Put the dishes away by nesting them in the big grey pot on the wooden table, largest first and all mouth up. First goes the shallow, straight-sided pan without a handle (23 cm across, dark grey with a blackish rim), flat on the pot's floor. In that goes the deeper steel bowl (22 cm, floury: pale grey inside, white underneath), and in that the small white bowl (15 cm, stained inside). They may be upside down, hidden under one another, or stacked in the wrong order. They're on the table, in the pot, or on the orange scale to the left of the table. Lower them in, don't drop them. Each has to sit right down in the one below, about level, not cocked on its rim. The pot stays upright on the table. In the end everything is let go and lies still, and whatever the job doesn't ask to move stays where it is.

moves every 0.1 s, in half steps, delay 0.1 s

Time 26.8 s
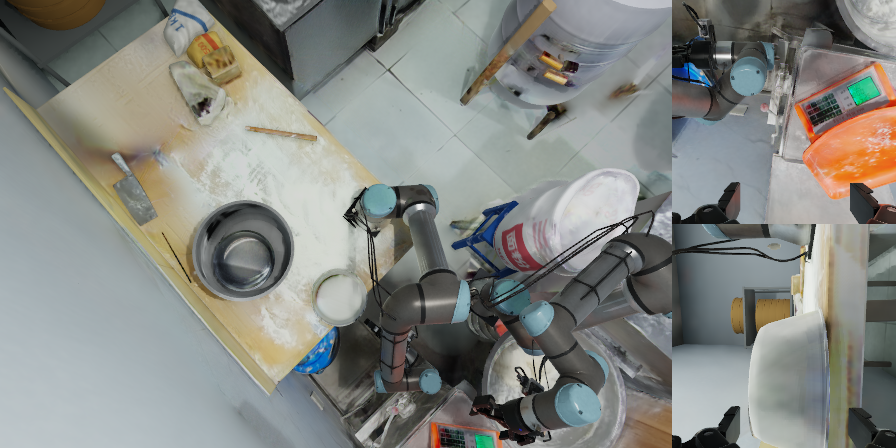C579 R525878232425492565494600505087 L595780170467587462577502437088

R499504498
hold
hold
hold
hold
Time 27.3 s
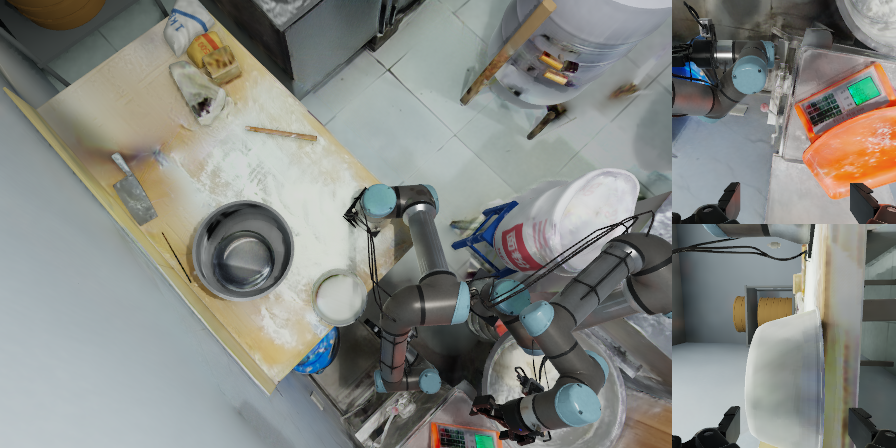C579 R525879232424491565493600506087 L595780170467587462577502437088

hold
R495498506
R488498511
R470496527
R455494540
R449486545
R449478545
R463460534501500502494
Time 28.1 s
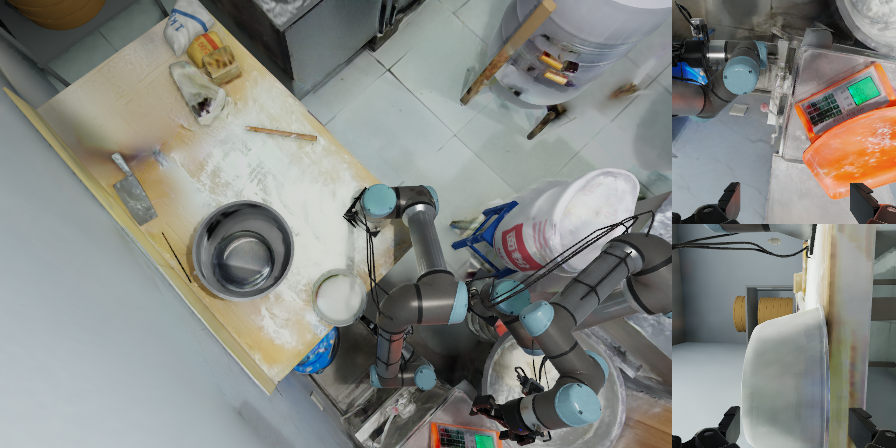C579 R521879236424491565493600506087 L595780170467587462577502437088

R478444521504500505494
R490424510508500511481
R496410505513500515481
R493400508517500520467
R490392510519502523468
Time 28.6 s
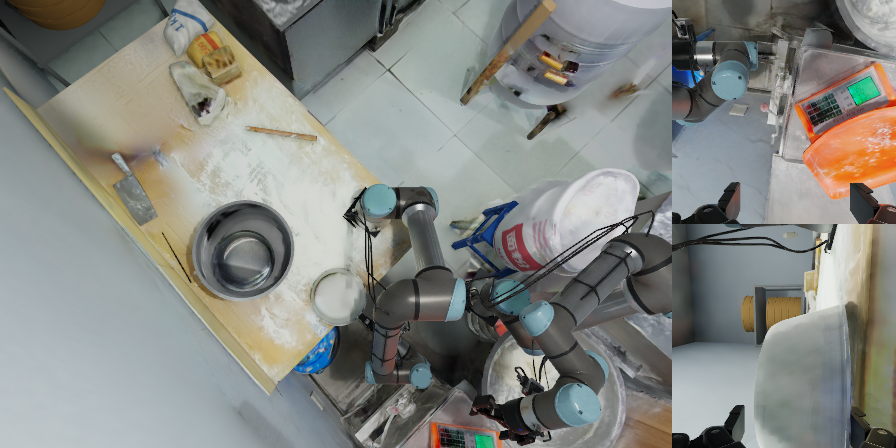C579 R517870239425486564490599510077 L595780170467587462577502437088

R479394518521500525462
R469398525521500525466
R465410530518500521460
R460420534517500520460
R470442527511500515460
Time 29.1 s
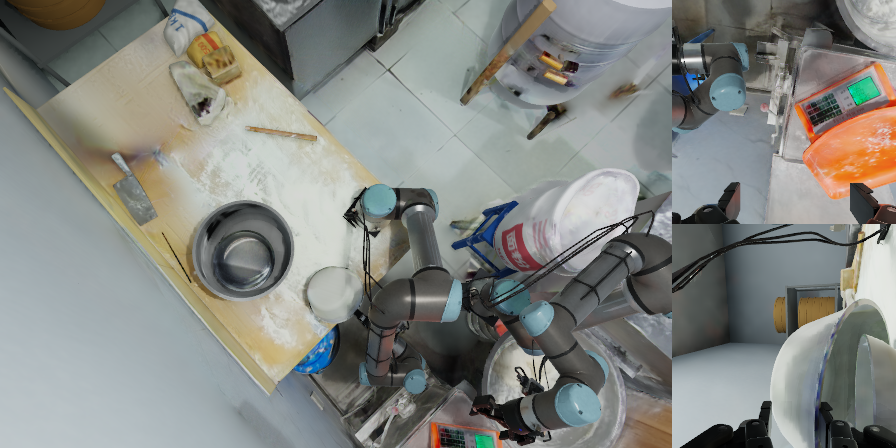C579 R514855242428470562478595520037 L595780170467587462577502437088

R479462518507500510465
R485472513504500505476
R490478510501500502488
R483458517501500502492
R476436525500500500492
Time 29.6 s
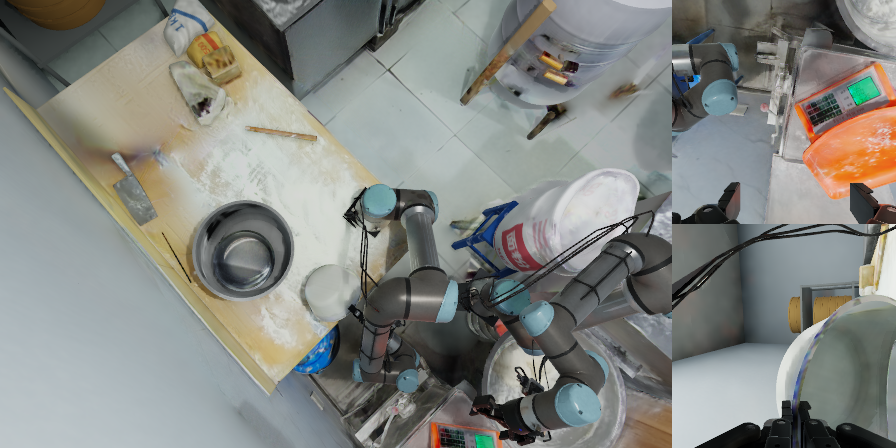C579 R510849244429464561473593523008 L595780170467587462577502437088

R474400529500500500492
R474372529
R481380524
R486394518
R491428512
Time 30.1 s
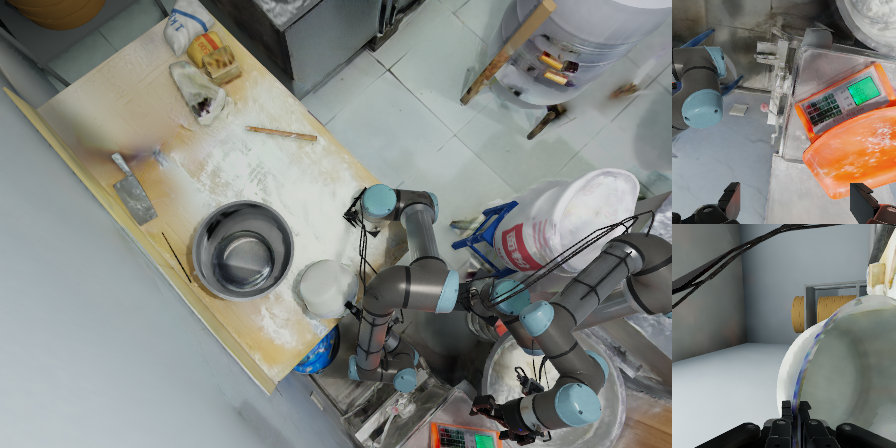C579 R507835248429464561473593524008 L595780170467587462577502437088

R496456508
R498476504
R500486503
R500492503
R501496502
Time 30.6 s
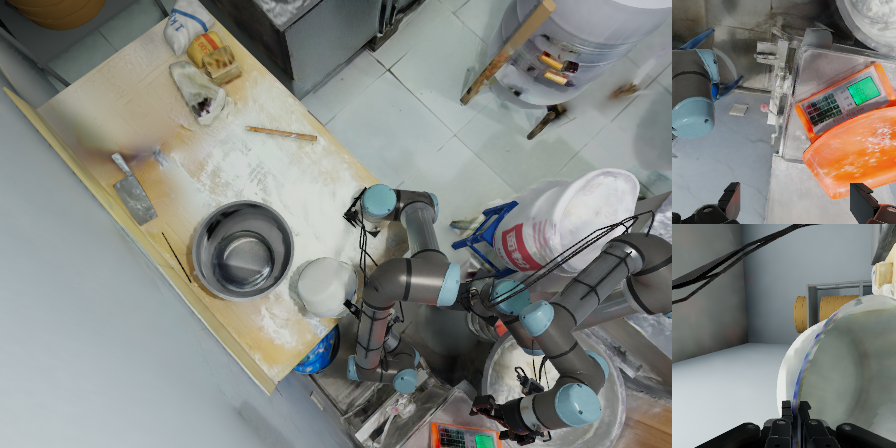C579 R506828249429464561473593524008 L595780170467587462577502437088

hold
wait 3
R497488502495504496492
R491476502490508493492
R479446505476516481492
R468418506463524470492
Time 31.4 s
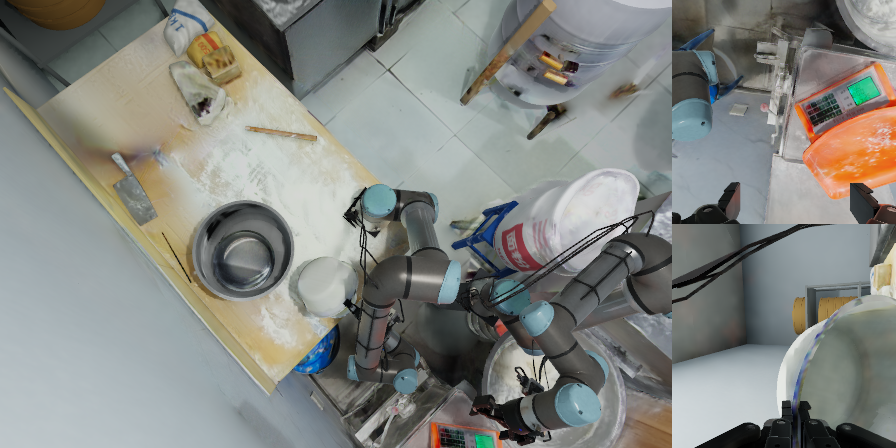C579 R506827249430466562475594522008 L595780170467587462577502437088

R458396514450532460492
R450380517443536453492
R446378525436538450492
R441380531433540450492
R437390539430540452492
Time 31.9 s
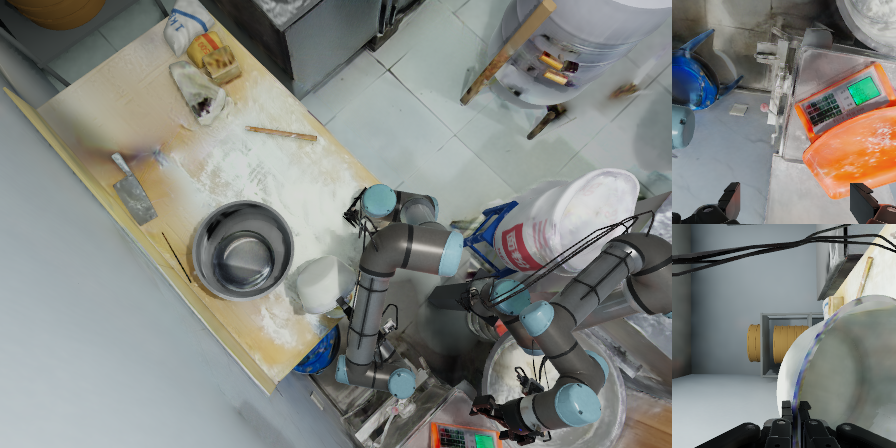C579 R500812252438497578496600501008 L595780170467587462577502437088

R434398546427540454492
R430410554425538458492
R425418560423538462492
R424432566421540466492
R422444570420540469492
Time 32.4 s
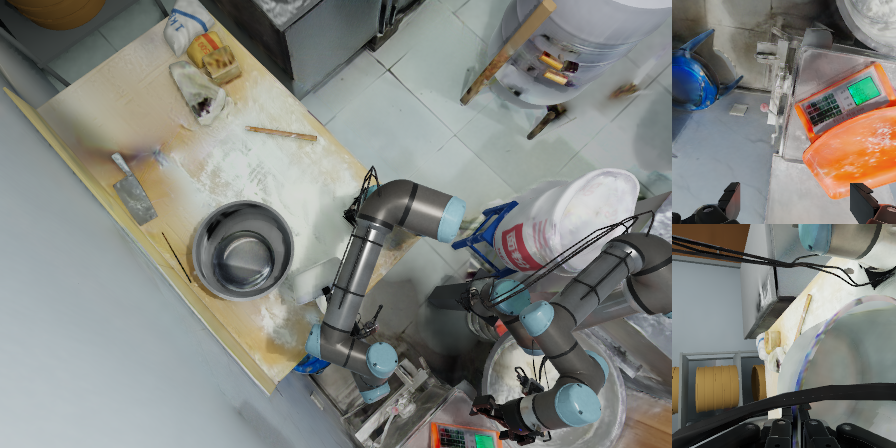C579 R490797259460540582516592463008 L595780170467587462577502437088

R422458572418540473492
R421468575419540478492
R418482580417540482492
R414490583418540486492
R412502582416540490492
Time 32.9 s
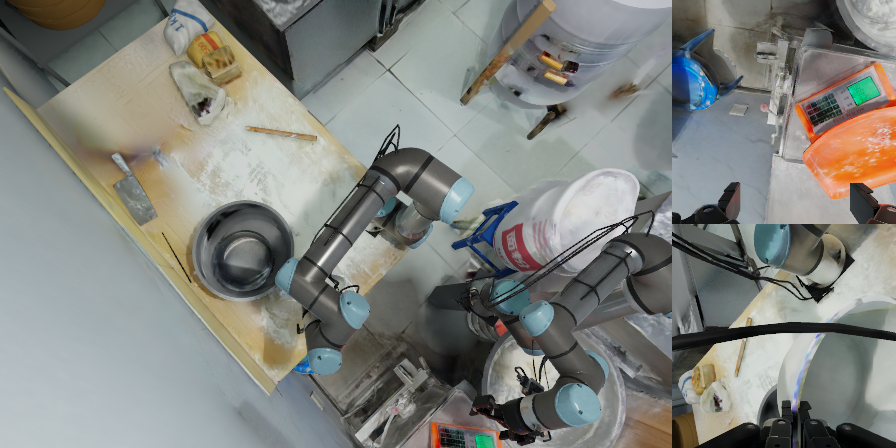C579 R478791271485576564515565426008 L595780170467587462577502437088

R410512581416540494492
R408524578414540498492
R405534577415540503492
R400546573415540506492
R394554573415540510492
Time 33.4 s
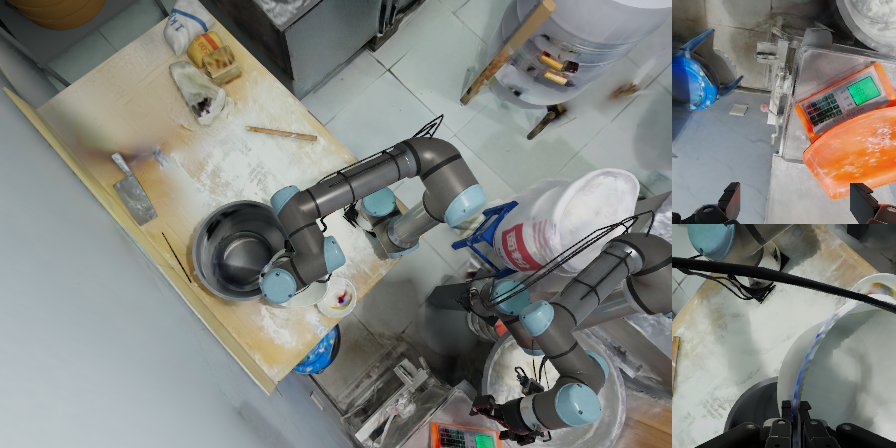C579 R466794283499596526498526404008 L595780170467587462577502437088

R387562573416540514492
R382570572417542519492
R375576567419542522492
R372582562419542525492
R371586560427540522492
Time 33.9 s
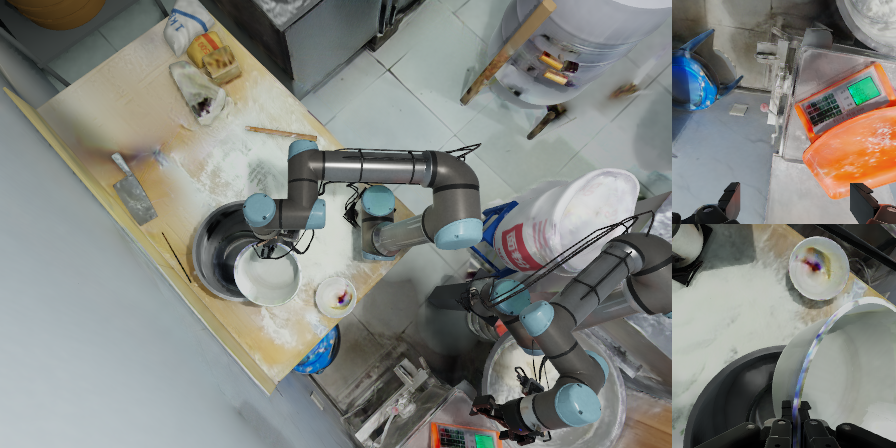C579 R449804293494598483476482404007 L595780170467587462577502437088

R372588559434536521492
R381588568450526517492
R390588573467518512492
R413574567480510507492
R431560558490506503492
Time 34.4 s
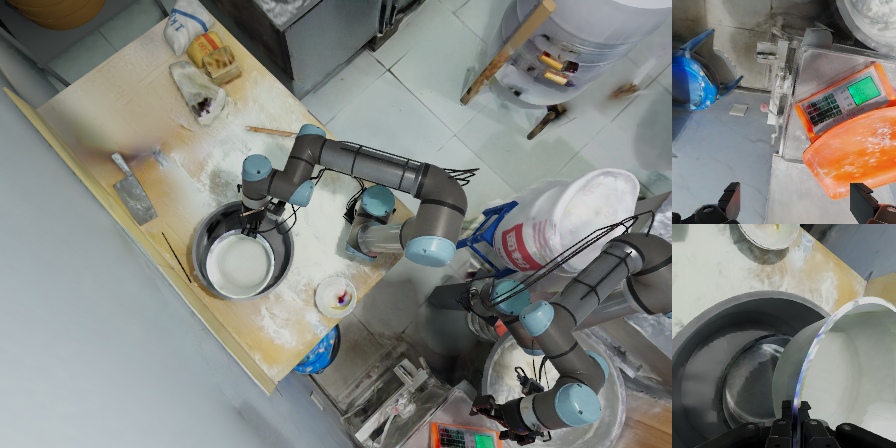C579 R431817302480588456465452420007 L595780170467587462577502437088

R455540540494504502492
R472526526
R483514515
R492508509
R496504505
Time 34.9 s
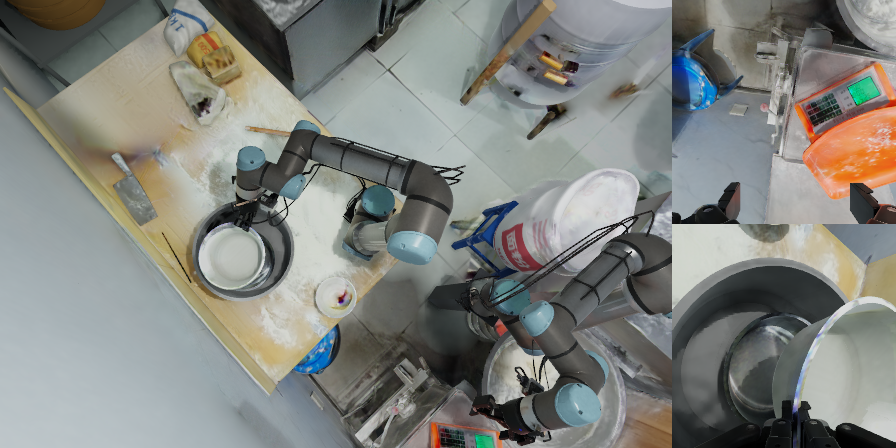C579 R425823308478586453464448422007 L595780170467587462577502437088

R497502502
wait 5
R500514500
R499528498503500500492
R499568496506500498492
R500602493509500498492
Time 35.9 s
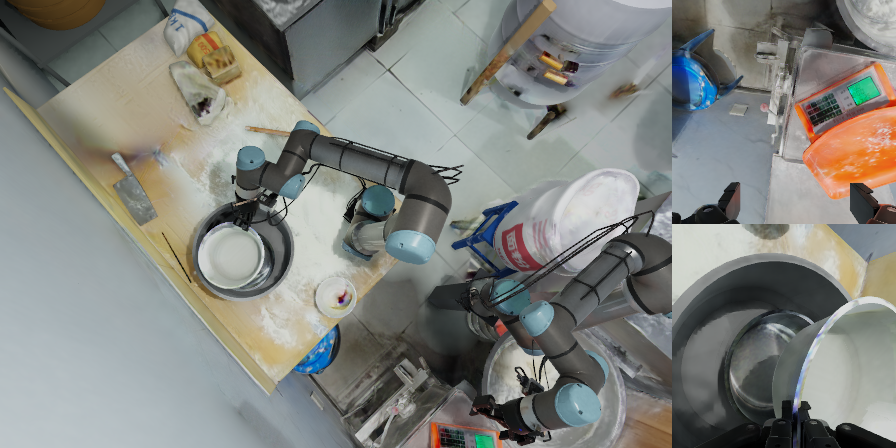C579 R424825308478586453464448422007 L595780170467587462577502437088

R498634491510500497492
R500652490512502499492
R500648490509502498492
R501638492507502500492
R502616496509500498492
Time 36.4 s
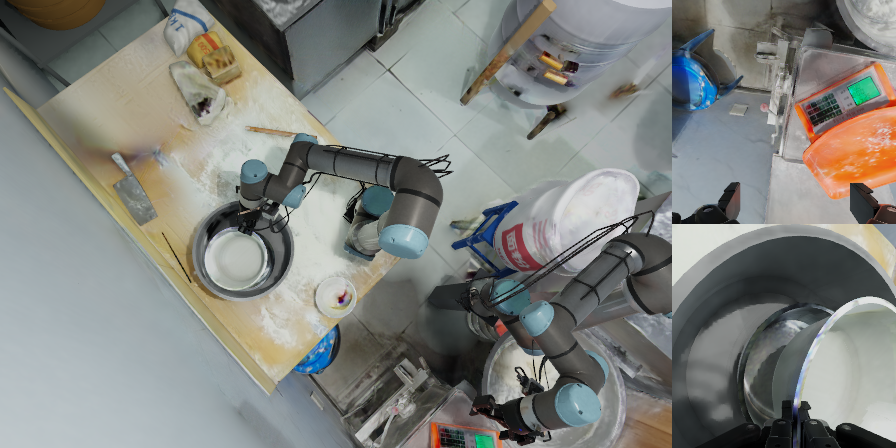C579 R423844307478588458463453420007 L595780170467587462577502437088

R504596499508500497492
R508576507515500494492 L489506505499508498500
R509562513518500491492 L480514510496516498500
R511546515520500490492 L451532524491536494495
R508536514518500491492 L427548536484554492495
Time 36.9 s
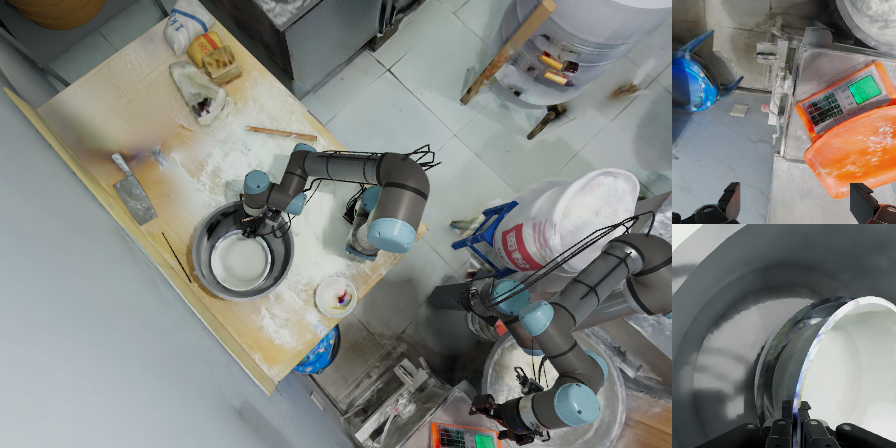C579 R424858308480591463462458418007 L594781170467587463576501435088

R507524510512500493514 L404562548480572490491
R505516506509500496514 L388572557476584488491
R504500505506500498514 L379578562475590486491
R504486505503500498514 L374582565474594485492
R505452511502500499509 L373584566474596485491
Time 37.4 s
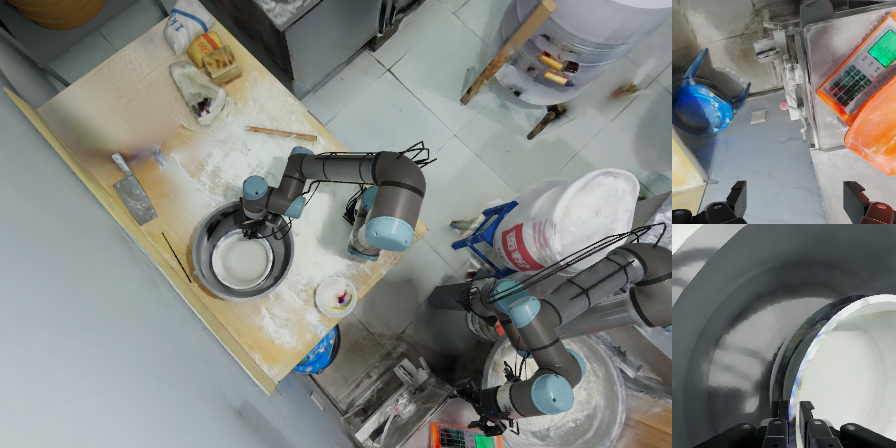C579 R425861309483594469460465415017 L580790177459585468547490413079

R509422516 L372586569474596485491
R513382525 L374586572474598485491
R516350533 L378586577474598485491
R514342557 L383586581474598485491
R509342580500502500500 L390586586474598485491
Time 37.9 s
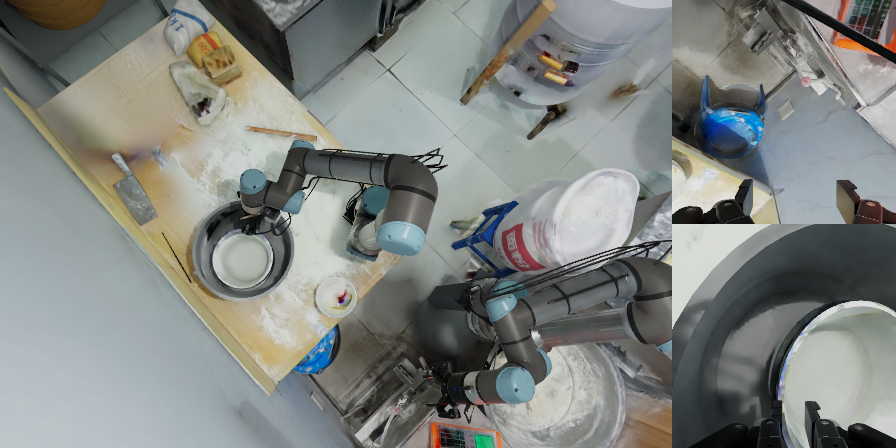C579 R426848312484594470460465415022 L561803187452585479498475403068

R495374625502504499509 L396586591474598485491
R484408663503508498509 L399588596474598485492
R473440696505510496516 L406588601472598486492
R465462719506512495516 L409588606472598486493
R462476732506512495517 L416588612472598486493
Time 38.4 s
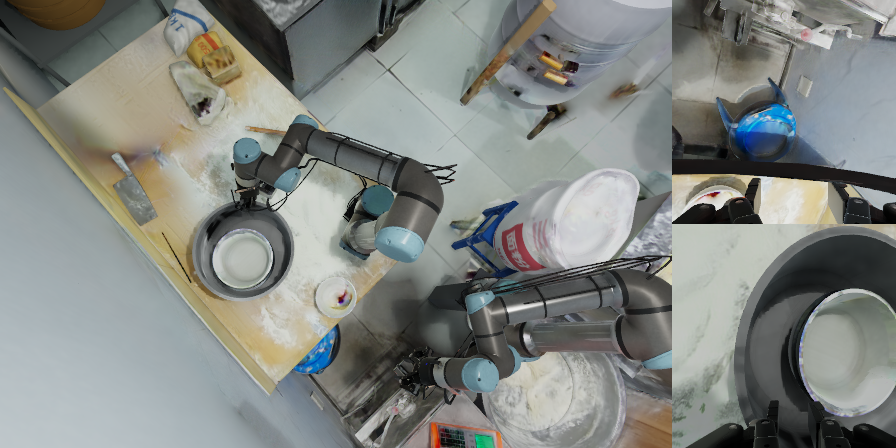C579 R424831331483594471458467416029 L546815201452587492450464421058

R460482740506512495514 L422586617474598485493
R460486743506512495516 L427586621474598485493
R458488744505512494514 L431586625474598485493
R458488744505512494516 L435586627474598485493
R458488744504512495513 L436588629474596485493
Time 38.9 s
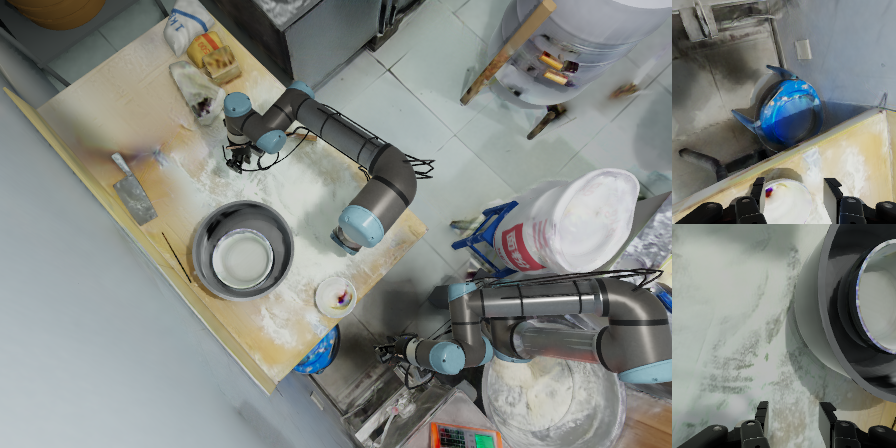C579 R418828366484596475452470418047 L534828218457590503416461462050

R458488744504512495515 L439588629474596485492
R460490746505512496514 L436586629474596485493
R460490746506512495515 L442596617478586487494
R460490746506512495514 L447604603479578488494
R458490744505512494516 L460620577486556491500
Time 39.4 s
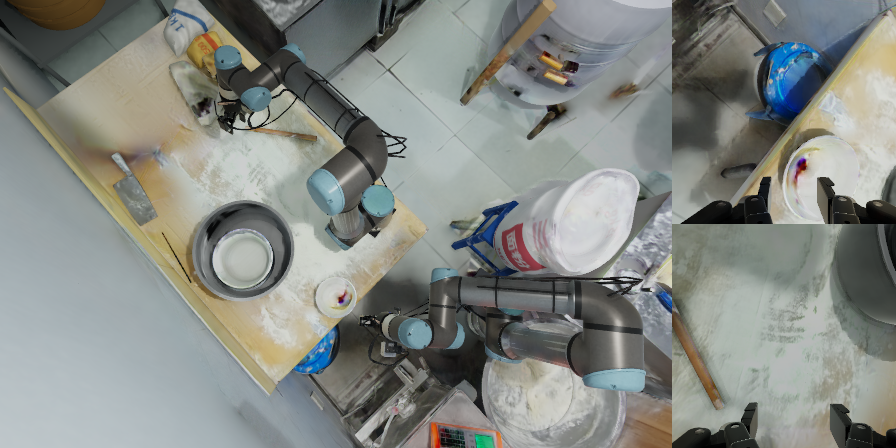C579 R411826403485596479446474420063 L524842237468594509406467512041

R458490744505512494514 L467634554491538494500
R459490738505512494516 L479622533495522496500
R460490733505512494514 L486604518497512500500
R467492695505510496511 L493572510
R474494658503508498508 L496544505
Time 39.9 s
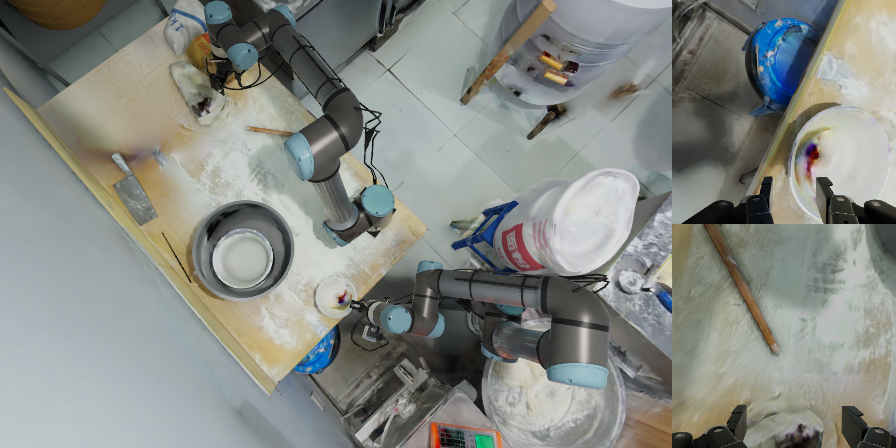C579 R404824439486597482440478423081 L520859245473596510410471532039

R484498603502506499500 L500524503
R492500563 L500512500
R496500532 L500506500
R499500516
R500500507
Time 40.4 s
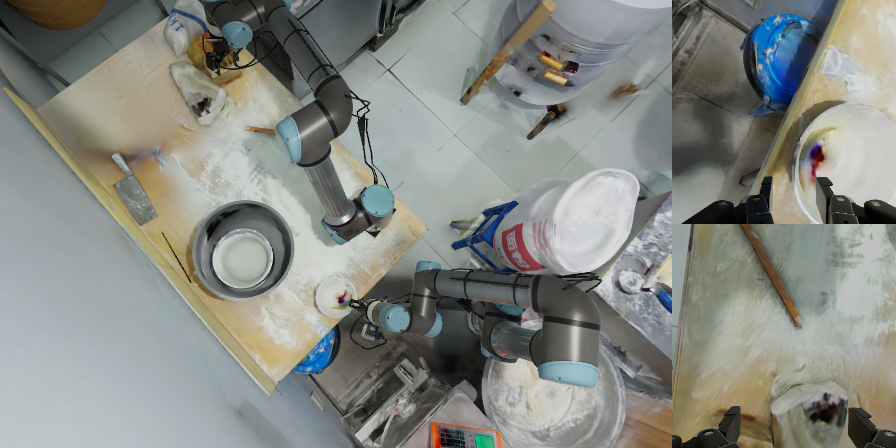C579 R401824455486598484438479425087 L519863245472596510410471533039

hold
hold
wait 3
L497506502
L494514502
L484536505
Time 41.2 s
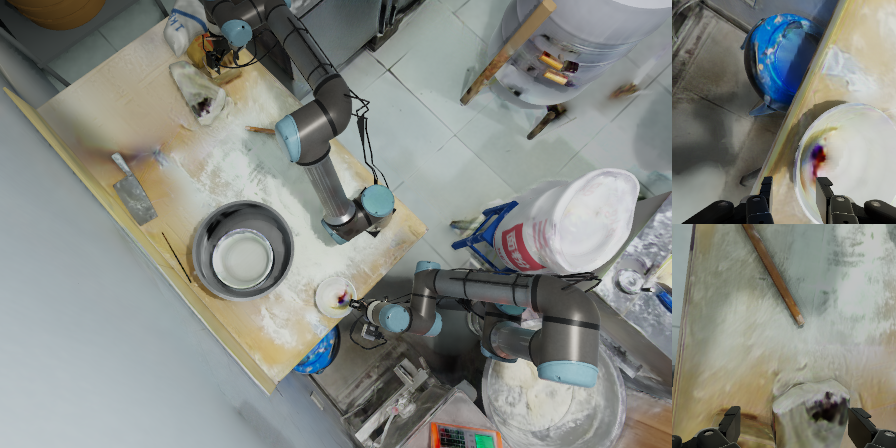C579 R401824456486598484437479425087 L519864245473596510410471533039

L475560506
L473574507
L474582509
L480570507
L485556506
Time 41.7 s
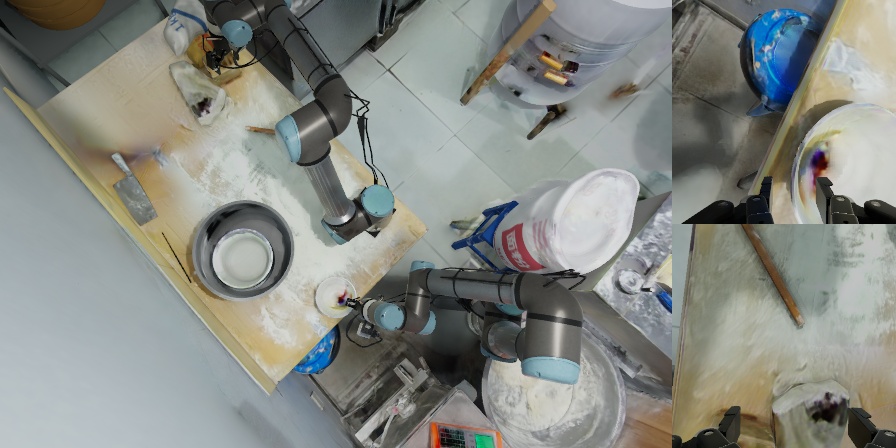C579 R402824455486598484437479425087 L516872246472596510410471533039

L491538504500500500462
L494524502500500500462
L497514500500500500462
L500508500
L500494500500500500475
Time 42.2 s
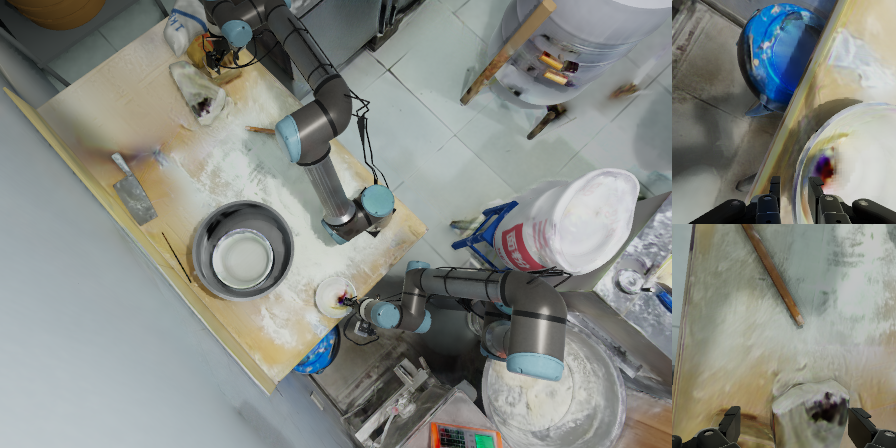C579 R401824455486598484437479425087 L514877247472596510410471533019

L500482500500500500489
L498446501499500498494
L496410501500500500494
L485362506500500500495
L476326508
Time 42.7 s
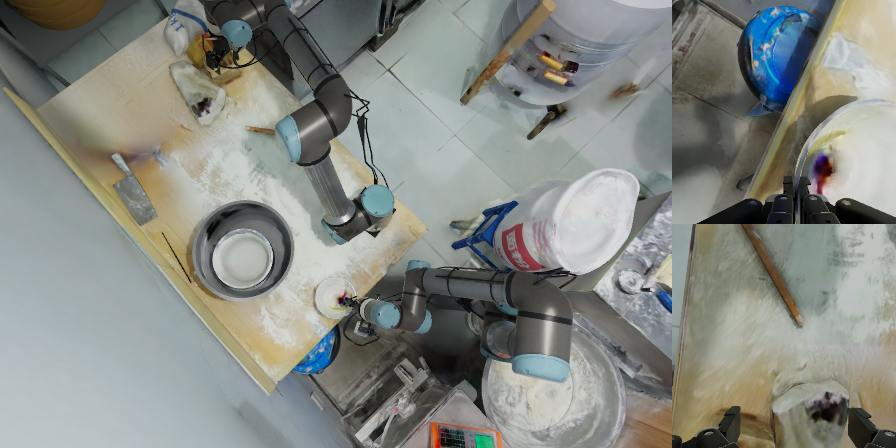C579 R401824455486598484437479425087 L514872247473596510410471533006

L467304512
L461290514
L444302521
L427318529
L400354539500502500495
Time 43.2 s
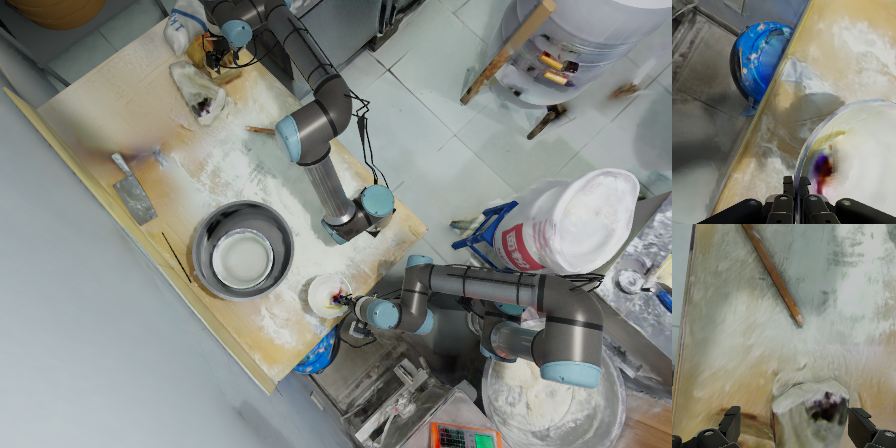C579 R401824455486598484437479425087 L509845249473596510410471533006

L376384547500504500495
L347424558500506500495
L323456566500508500495
L304482575500510500495
L293498580499510498495
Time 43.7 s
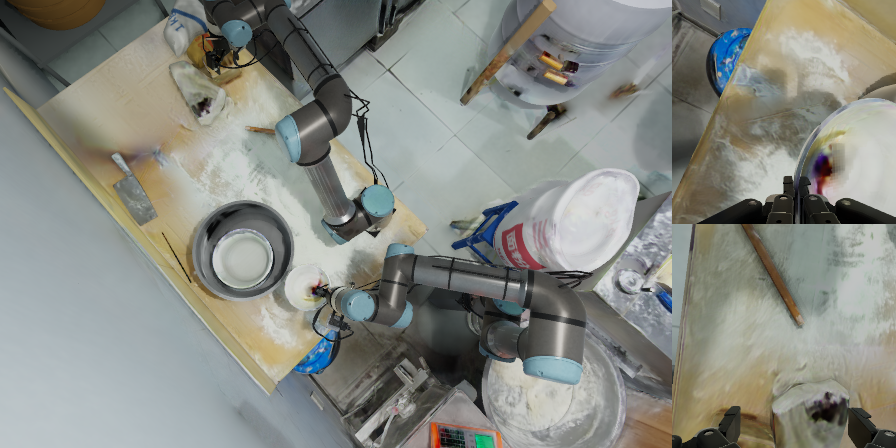C579 R401824455486598484437479425087 L489828256473596510411471535006

L289508581499510498495
L287512582499510498495
L296520578500508500495
L308526574
L347526558
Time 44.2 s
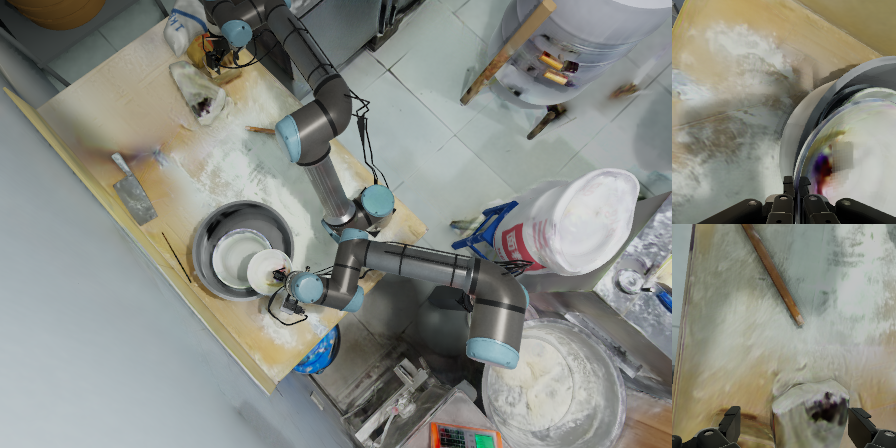C579 R401824455486598484437479425087 L458829268474596511413472539006

L383524546
L425518530
L456512518
L477506509
L489504505
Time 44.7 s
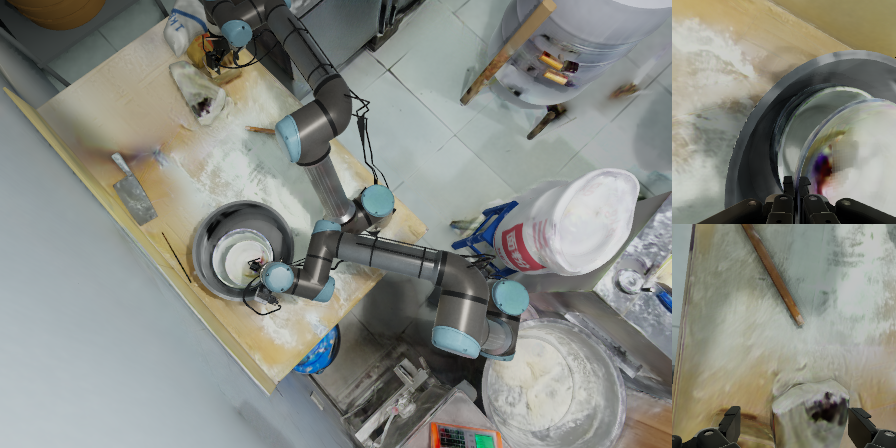C579 R401824455486598484437479425087 L441832274474596512413471540006

L495502504
hold
hold
hold
hold
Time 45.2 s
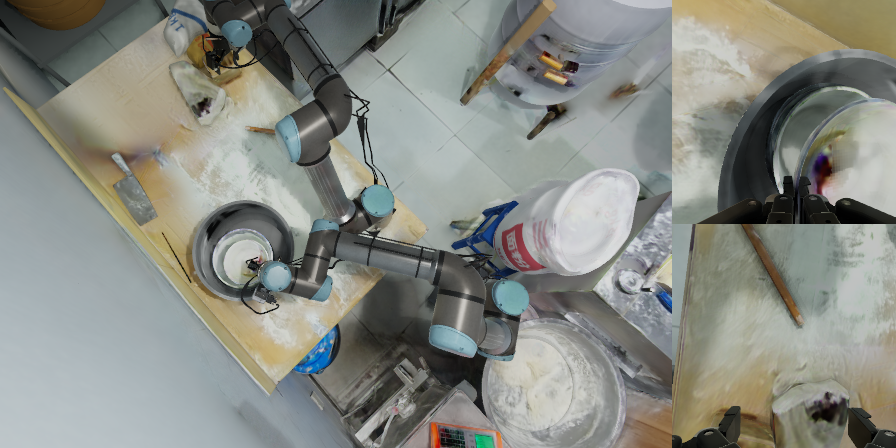C579 R401824455486598484437479425087 L440833275474596512413471540006

hold
L494512502499500496495
L488524507
L467556519495500489495
L447586529492500486495
L431612538489500481495
L422630542487500479495
L430632539487500482495
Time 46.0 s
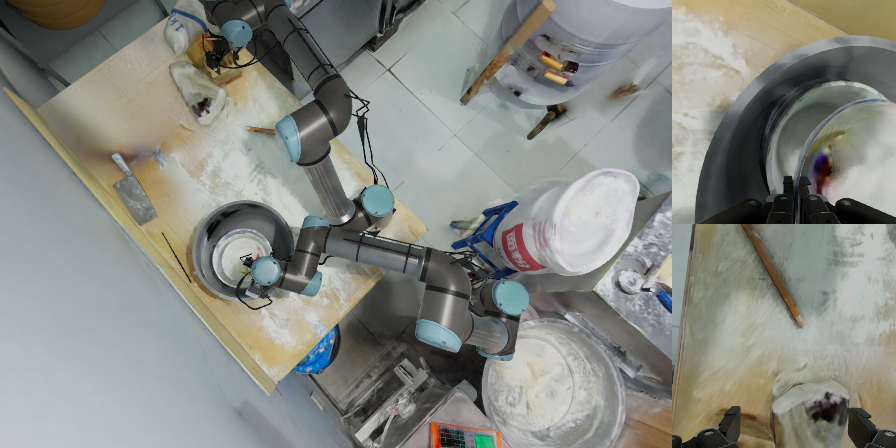C579 R401824455486598484437479425087 L434842278480597509412478541006

L440628534488500484495
L464612522492500489495
L483598510495500494495
L497582502
L505572496
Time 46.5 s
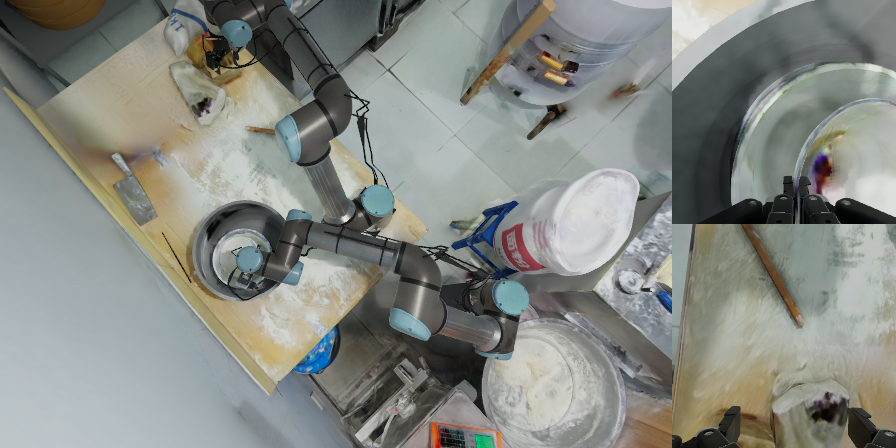C579 R401824455486598484437479425087 L427859282487599504410487542006

L505558496499500498514
L503544498
L499528498499500498510
L497520500499500498510
L497512500
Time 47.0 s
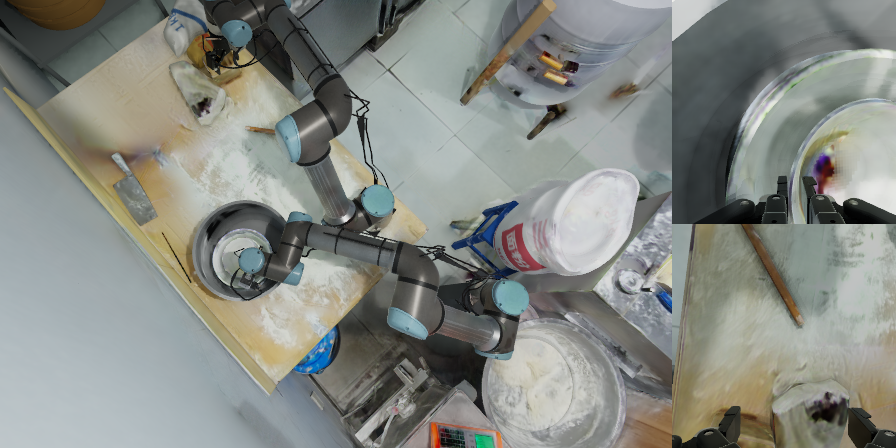C579 R401824455486598484437479425087 L427867282488599504410487542017

L496504501
L497504500
hold
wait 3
L500490500
L500482500
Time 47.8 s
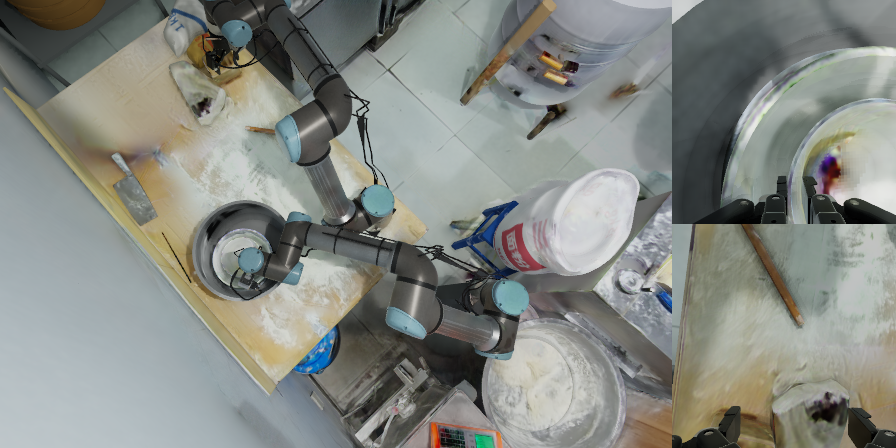C579 R401824455486598484437479425087 L427868282488599504410488542016

L503450500
L504420499
L520376493
L534340485502500503500
L557320476507500512525
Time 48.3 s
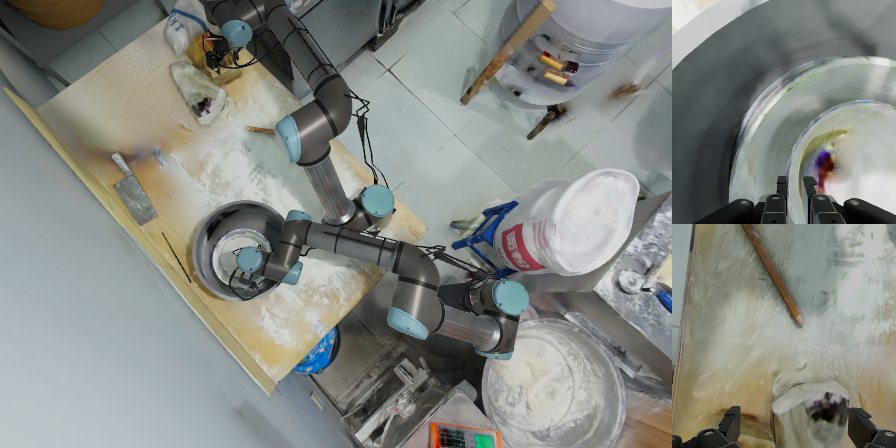C579 R401824455486598484437479425087 L427861282488599503410488542016

L575308467511500522525
L592312457518500534540
L602318453525500544540
L592348457524500542540
L580378464520500537540
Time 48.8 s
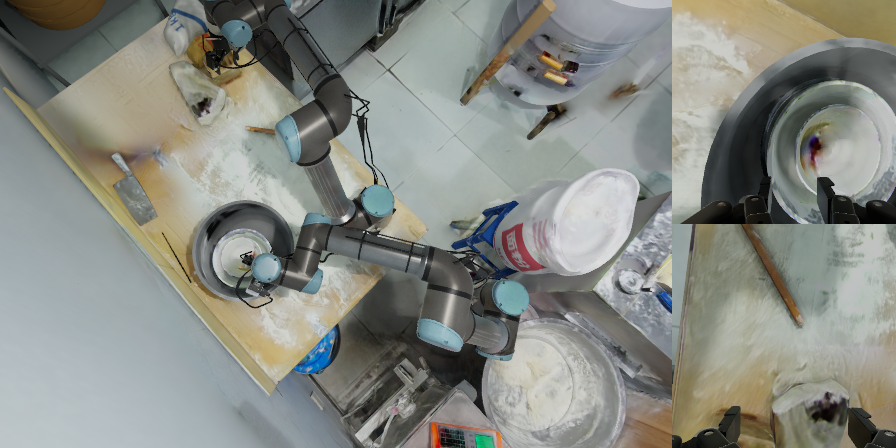C579 R401824455486598484437479425087 L438834277476597510412474541047

L557418476515500527535
L535450484509500516532
L520472490504500509521
L511484495504500505509
L506490498
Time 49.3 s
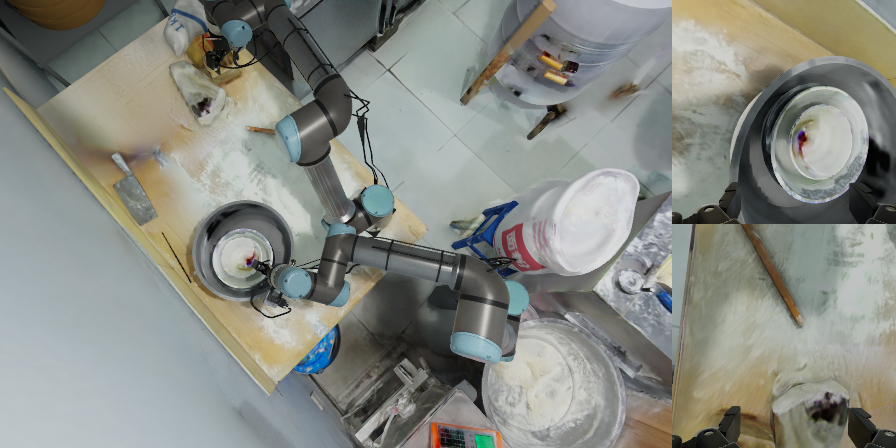C579 R401824455486598484437479425087 L446822274464592516417461538087

L503494498
L502494499
hold
hold
hold
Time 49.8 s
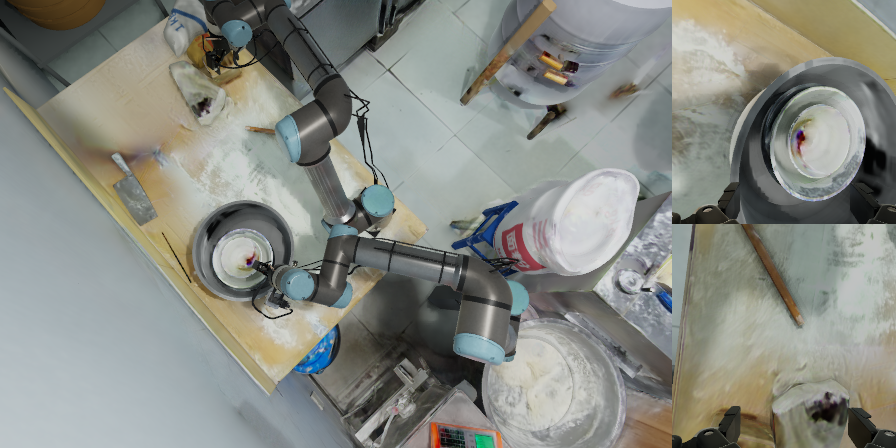C579 R401824455486598484437479425087 L446821273463591517417459538088

hold
hold
hold
hold
hold
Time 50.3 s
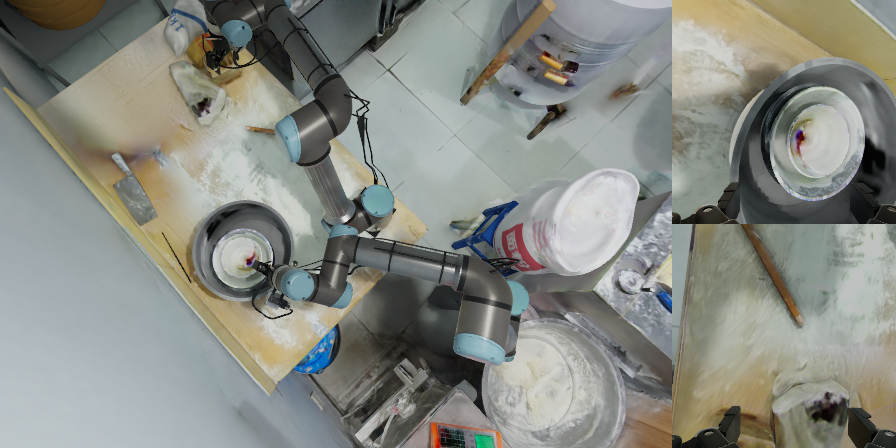C579 R401824455486598484437479425087 L446821273463591517417459538088

hold
hold
L500504500
hold
hold
